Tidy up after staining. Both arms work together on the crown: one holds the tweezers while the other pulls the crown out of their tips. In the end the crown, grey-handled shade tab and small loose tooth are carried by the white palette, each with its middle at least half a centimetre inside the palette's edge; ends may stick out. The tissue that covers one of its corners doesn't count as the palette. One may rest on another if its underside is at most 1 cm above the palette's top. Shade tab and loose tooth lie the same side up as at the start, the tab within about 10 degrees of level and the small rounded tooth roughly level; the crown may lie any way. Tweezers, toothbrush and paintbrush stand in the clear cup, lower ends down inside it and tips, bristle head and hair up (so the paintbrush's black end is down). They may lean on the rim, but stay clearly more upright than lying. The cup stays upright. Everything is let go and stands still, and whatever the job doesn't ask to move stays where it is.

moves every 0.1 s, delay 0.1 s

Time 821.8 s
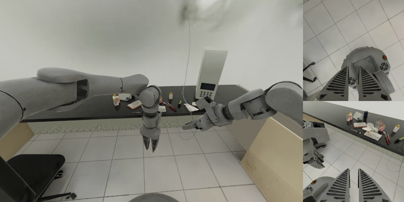C530 R548616376458575551577500564024e618577272 L502648364500600500590500456029e443526325 E500530

B523499500
B523499500
B523499500
B523499500
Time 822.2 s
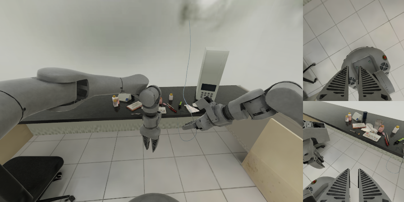C530 R547615378458575552577500563024e617576273 L500647365500600500589500455029e442525327 E500530

B523499500
B522499500
B522499500
B522499500
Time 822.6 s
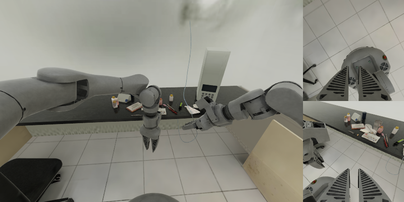C530 R546612377458575551577500564024e617573273 L500644364500600500590500456029e442522325 E500530

B523498500
B523498500
B523498500
B523498500
